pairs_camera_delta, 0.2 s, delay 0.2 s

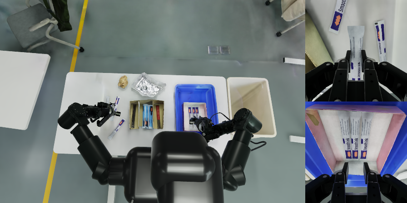R 290 106 1265, -1 -23 97, -100 1 -1, 32. L -257 76 1274, 3 14 99, -97 -21 6, 20. Camera 1351, 0 -30 -95

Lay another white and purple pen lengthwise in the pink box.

R: position x=-1 y=-4 z=-7 rotation rx=+0.2 ry=+0.0 rz=-0.4 grip=+2 | L: position x=+0 y=-7 z=-9 rotation rx=+0.5 ry=-0.1 rz=+0.0 grip=-20
